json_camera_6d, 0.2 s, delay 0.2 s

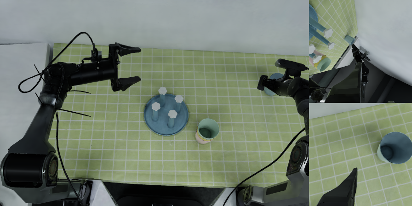R 453 -62 908, 12 -9 99, 96 25 -9, 99. L -57 -118 739, 89 -23 40, 3 -84 -55, 90. Camera 945, 0 -38 -92
{"right": {"position": [0.453, -0.062, 0.908], "rotation": [0.239, -0.964, -0.117, 0.964, 0.250, -0.091], "gripper": 0.099}, "left": {"position": [-0.057, -0.118, 0.739], "rotation": [-0.460, -0.500, 0.734, 0.032, -0.835, -0.549], "gripper": 0.090}}

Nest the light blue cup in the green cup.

{"right": {"position": [0.492, -0.085, 0.921], "rotation": [0.326, -0.937, -0.127, 0.931, 0.342, -0.130], "gripper": 0.100}, "left": {"position": [-0.057, -0.118, 0.739], "rotation": [-0.460, -0.500, 0.734, 0.032, -0.835, -0.549], "gripper": 0.090}}
